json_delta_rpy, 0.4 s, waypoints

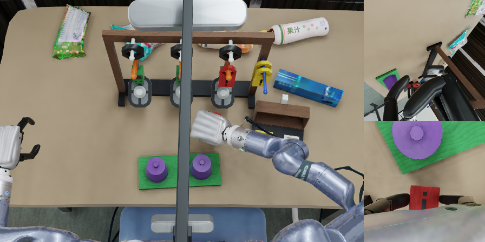R 373 -69 67, 5 -3 -100, 31 95 -1, 41, tips -12 89 134, -25 118 152, -27 73 96, -43 81 86, -57 79 69. L 330 389 176, 50 -63 -59, 83 16 54, 53, tips 23 80 132, 44 122 147, 37 72 86, 53 78 76, 67 77 62. Camera -72 0 1278, 38 0 -93, 1 -100 0

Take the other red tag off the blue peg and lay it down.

{"right": {"position": {"x": 11.4, "y": 9.0, "z": -24.1}, "rotation": {"roll": 3.8, "pitch": 9.3, "yaw": -1.9}, "grip": 0.24, "thumb": {"thumb_x": -0.1, "thumb_y": -0.4, "thumb_z": 0.5}, "middle": {"middle_x": 0.0, "middle_y": 0.0, "middle_z": -0.1}}, "left": {"rotation": {"roll": 0.0, "pitch": 0.0, "yaw": 0.1}, "grip": 0.58, "index": {"index_x": 0.0, "index_y": -0.5, "index_z": -0.1}, "middle": {"middle_x": 0.0, "middle_y": 0.0, "middle_z": -0.1}}}
